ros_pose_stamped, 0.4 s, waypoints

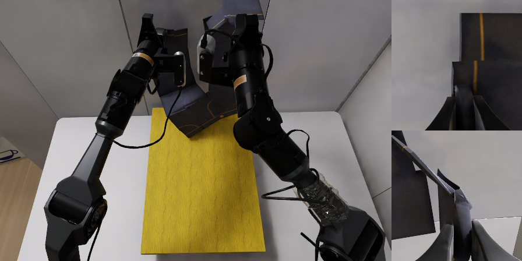R 446 -82 597, 99 3 16, -17 4 99, 12. L 571 93 474, 96 -23 -17, -17 2 -99, 12. Camera -12 15 941, 53 -1 -85, -2 -100 0
right_pose: {position: {x: 0.4463, y: -0.0820, z: 0.5972}, orientation: {x: 0.438, y: 0.475, z: 0.535, w: 0.544}}
right_gripper: {position: 0.0116}
left_pose: {position: {x: 0.5713, y: 0.0927, z: 0.4739}, orientation: {x: -0.480, y: 0.595, z: -0.509, w: 0.396}}
left_gripper: {position: 0.0125}

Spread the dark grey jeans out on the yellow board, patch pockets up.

right_pose: {position: {x: 0.4813, y: -0.0952, z: 0.5797}, orientation: {x: 0.456, y: 0.473, z: 0.531, w: 0.534}}
right_gripper: {position: 0.0000}
left_pose: {position: {x: 0.5733, y: 0.0991, z: 0.5418}, orientation: {x: -0.392, y: 0.542, z: -0.581, w: 0.463}}
left_gripper: {position: 0.0000}
